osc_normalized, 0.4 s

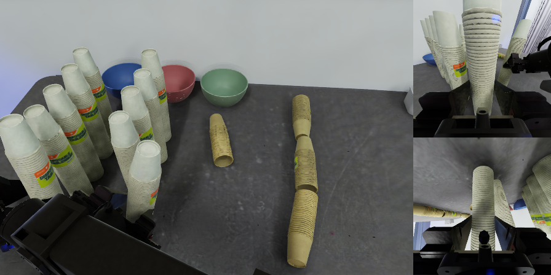R 334 103 129, 76 -24 -60, 42 89 19, 46. L 328 275 152, 68 -70 -22, -71 -70 6, 46. Camera 72 -47 607, 68 7 -73, 10 -100 0

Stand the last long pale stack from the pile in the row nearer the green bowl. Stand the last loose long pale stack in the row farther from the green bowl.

[0.021, 0.123, -0.044, -0.147, -0.039, 0.168, 0.22, 0.041, 0.057, -0.168, -0.026, -0.073, 0.091, 0.21]
